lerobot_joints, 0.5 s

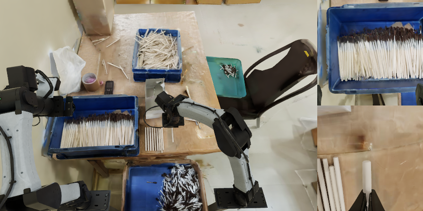R joints 41 123 93 -53 6 40, 340 -56 73, 16 0 -99, 1 -100 0, 6. L joints 13 76 98 -84 6 11, 270 376 355, 48 0 -88, 2 -100 1, 98. Camera -112 26 950, 55 -2 -84, -2 -100 1
{"right_j1.pos": 41.1, "right_j2.pos": 123.1, "right_j3.pos": 93.0, "right_j4.pos": -52.9, "right_j5.pos": 6.0, "right_j6.pos": 40.4, "right_grip.pos": 6, "left_j1.pos": 13.2, "left_j2.pos": 76.2, "left_j3.pos": 98.5, "left_j4.pos": -84.4, "left_j5.pos": 6.2, "left_j6.pos": 10.6, "left_grip.pos": 100}

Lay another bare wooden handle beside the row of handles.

{"right_j1.pos": 47.6, "right_j2.pos": 128.7, "right_j3.pos": 90.9, "right_j4.pos": -43.6, "right_j5.pos": 9.1, "right_j6.pos": 44.8, "right_grip.pos": 1, "left_j1.pos": 13.2, "left_j2.pos": 76.2, "left_j3.pos": 98.5, "left_j4.pos": -84.4, "left_j5.pos": 6.2, "left_j6.pos": 10.6, "left_grip.pos": 100}
